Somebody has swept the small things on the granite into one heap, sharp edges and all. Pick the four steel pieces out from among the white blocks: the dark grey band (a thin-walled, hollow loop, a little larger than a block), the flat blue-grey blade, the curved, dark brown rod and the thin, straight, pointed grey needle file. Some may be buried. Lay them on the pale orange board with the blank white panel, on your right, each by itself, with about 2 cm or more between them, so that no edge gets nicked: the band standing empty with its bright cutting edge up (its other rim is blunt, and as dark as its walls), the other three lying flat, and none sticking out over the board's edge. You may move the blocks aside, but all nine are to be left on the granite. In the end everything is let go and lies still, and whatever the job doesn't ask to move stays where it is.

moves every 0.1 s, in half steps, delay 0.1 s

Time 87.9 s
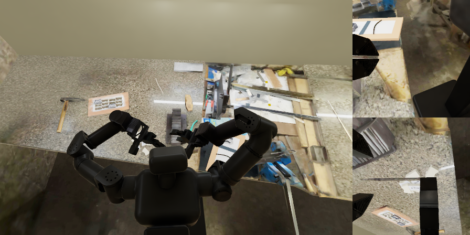C562 R490774362434567533438426527062e581660324 L481773339562575475431567529005e375732321

R490500489
hold
hold
hold
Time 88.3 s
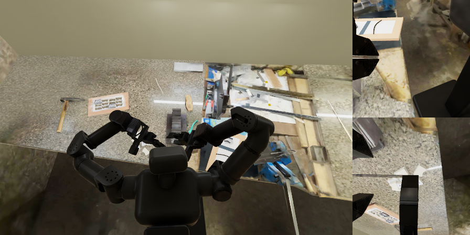C562 R487774358432567529438426525062e579660326 L481773339562575475431567529005e375732321

R500498500500500502460
R500498500500500502460
R500500500500500500460
R500500500500500500466
